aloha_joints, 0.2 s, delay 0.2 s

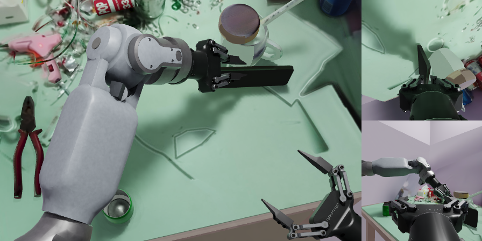R joints -111 71 35 106 21 33 -41, 304 -141 147, 77 63 9, 63 -78 3, 101. L joints 36 -83 1 -71 -152 -5 -67, 536 -147 73, 12 -72 -68, 93 -15 33, 20. Camera 103 69 1008, 36 -8 -93, -22 -98 0
[0.633, -1.457, 0.015, -1.238, -2.649, -0.095, -1.167, 0.19, -1.935, 1.246, 0.616, 1.847, 0.360, 0.575, -0.719, 0.99]

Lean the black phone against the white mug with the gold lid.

[0.719, -1.418, 0.038, -1.334, -2.561, 0.041, -0.970, 0.19, -1.935, 1.246, 0.616, 1.847, 0.360, 0.575, -0.719, 1.00]
